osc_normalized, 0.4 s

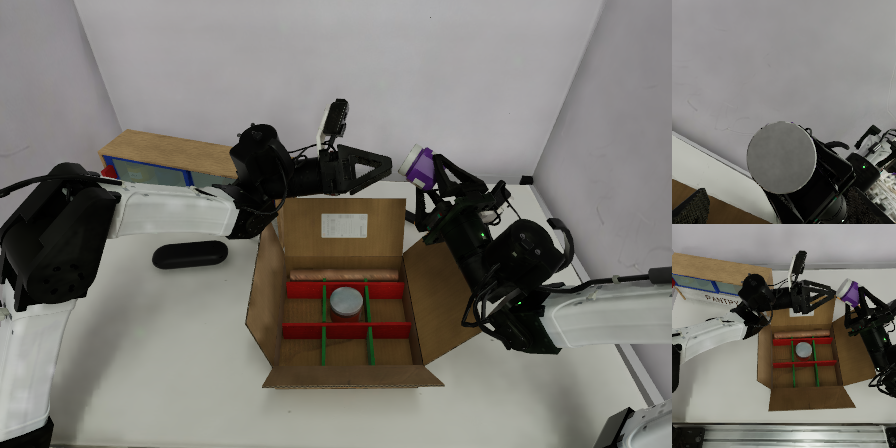R 327 -156 321, 88 36 31, -23 -26 94, 56. L 342 -85 323, 1 -98 19, -76 12 63, 85. Camera -183 -18 678, 74 0 -67, 2 -100 2

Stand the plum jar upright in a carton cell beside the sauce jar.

[0.000, 0.000, 0.000, 0.000, 0.000, 0.000, 0.68, -0.001, -0.106, 0.031, 0.010, -0.002, 0.004, -0.82]
